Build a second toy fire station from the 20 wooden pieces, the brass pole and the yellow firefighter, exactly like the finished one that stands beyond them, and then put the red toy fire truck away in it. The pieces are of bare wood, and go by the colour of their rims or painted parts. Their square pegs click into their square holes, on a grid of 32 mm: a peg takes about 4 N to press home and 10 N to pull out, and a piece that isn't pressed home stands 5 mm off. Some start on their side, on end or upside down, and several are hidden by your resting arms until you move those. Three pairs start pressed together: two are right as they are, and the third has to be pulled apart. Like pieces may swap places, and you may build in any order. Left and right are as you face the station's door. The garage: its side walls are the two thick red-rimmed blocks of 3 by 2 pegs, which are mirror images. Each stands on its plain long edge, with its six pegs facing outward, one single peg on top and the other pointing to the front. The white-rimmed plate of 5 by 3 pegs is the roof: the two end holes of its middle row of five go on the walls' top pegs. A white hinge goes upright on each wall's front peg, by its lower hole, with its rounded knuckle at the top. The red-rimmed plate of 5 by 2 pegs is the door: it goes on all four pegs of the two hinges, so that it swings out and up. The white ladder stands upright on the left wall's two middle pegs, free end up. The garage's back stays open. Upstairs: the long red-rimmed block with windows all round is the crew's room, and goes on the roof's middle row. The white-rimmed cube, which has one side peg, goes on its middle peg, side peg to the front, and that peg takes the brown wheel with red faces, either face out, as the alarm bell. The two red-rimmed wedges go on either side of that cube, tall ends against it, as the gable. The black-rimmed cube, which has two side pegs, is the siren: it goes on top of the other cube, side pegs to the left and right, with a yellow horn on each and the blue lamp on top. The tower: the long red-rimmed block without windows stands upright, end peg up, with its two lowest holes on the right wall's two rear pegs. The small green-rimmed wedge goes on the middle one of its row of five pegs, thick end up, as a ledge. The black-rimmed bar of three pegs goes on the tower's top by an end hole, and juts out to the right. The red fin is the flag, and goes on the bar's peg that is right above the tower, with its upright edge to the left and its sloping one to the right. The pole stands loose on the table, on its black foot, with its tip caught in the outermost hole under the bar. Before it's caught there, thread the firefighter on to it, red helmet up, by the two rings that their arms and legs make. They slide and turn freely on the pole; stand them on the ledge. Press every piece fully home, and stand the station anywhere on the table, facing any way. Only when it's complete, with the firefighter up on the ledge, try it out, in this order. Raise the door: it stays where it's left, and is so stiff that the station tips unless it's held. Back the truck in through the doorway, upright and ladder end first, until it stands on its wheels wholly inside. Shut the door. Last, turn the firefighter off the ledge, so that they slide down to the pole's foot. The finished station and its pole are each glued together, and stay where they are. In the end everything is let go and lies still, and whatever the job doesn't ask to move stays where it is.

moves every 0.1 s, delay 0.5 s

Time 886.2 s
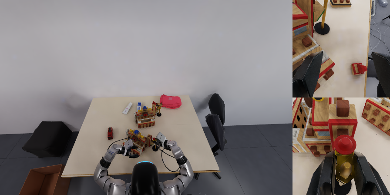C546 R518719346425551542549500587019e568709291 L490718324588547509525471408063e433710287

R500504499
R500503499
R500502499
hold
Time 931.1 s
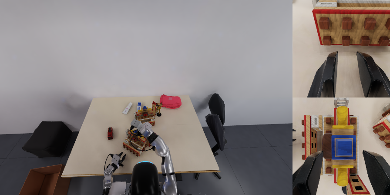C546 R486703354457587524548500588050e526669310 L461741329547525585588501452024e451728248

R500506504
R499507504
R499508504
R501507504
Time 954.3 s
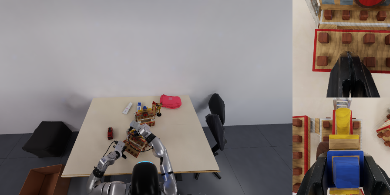C546 R483711357456586525549500587031e523674311 L465726336539561569587500451004e427710273

R497499498
R497499498 L498498498
R497499498 L497496495
R498499499 L495492492
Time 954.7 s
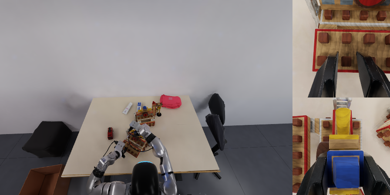C546 R483711357456586525549499587031e523674311 L465726336539561569587500451023e427710273

R498500499 L495489490
R498499499 L494486488
R497499498 L494485487
R497499498 L496489491
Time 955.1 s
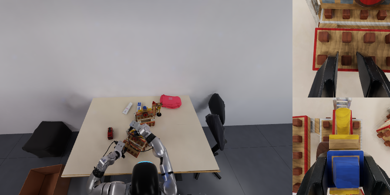C546 R483711357456586525549500587031e523674311 L464727336539561569587500451023e427709272

R497499498 L498493496e497494494
R498499499 L500497499
R498499499 L501498500
R498499499 L502498500
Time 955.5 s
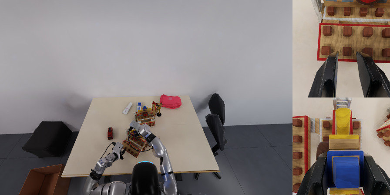C546 R483711357456586525549500587031e523674311 L462724332538561569588500452023e426707269

R497499498
R497499498
R497499498
R498499499
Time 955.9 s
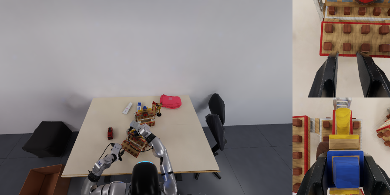C546 R483711357456586525549500587031e523674311 L461722330538561569588500452023e425705267

R498499499
R497499498
R497499498
R497499498
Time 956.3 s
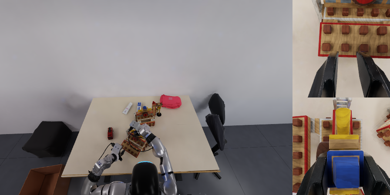C546 R483711357456586525549500587031e523674311 L461722330539561569587500451023e425705267

R498500499
R498500499 L498502499502501499500
R498499499 L497504497503501498500
R498499499 L494505497505500499500
R497499498 L494503497506500499500
R497499498 L495502498505500499500
R497499498 L497501500504500500500
R498500499
hold
R498499499
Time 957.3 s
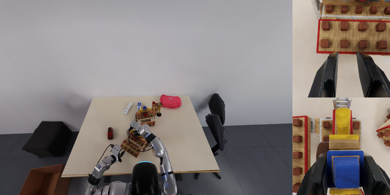C546 R483711357456586525549500587031e523674311 L461723328541558570587499450023e426708263

R498499499
R498499499
R497499498
R497499498
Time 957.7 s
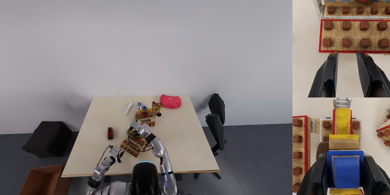C546 R483711357456586525549500587031e523674311 L460723328542555573587501450023e427709260

R497499498
R498500499
hold
R498499499
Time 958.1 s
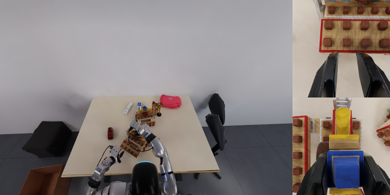C546 R483711357456586525549500587031e523674311 L460723328541555573587501450023e427709260

R498499499
R498499498 L503504505
R497499498 L506508510
R497499498 L505507510
L504508509
R498500499 L503507508
R498500499 L503506508
R498499499 L502505506
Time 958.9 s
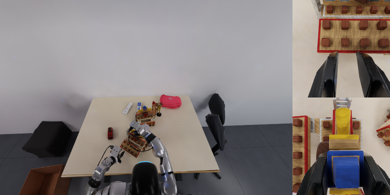C546 R483711357456586525549500587031e523674311 L461724329542555572586500449023e427710261

R498499499 L502504506
R498499499 L502504506499500500500
R497499498 L502503507
R497499498 L501503506
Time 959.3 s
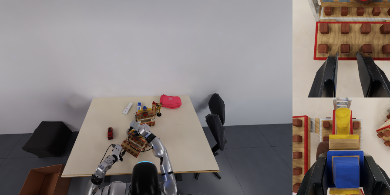C546 R483711357456586525549500587031e523674311 L463727332542555572586500449023e427711264

R497499498 L501504505
R498500499 L500502503
R498500499 L500500503
R498499499 L499499502
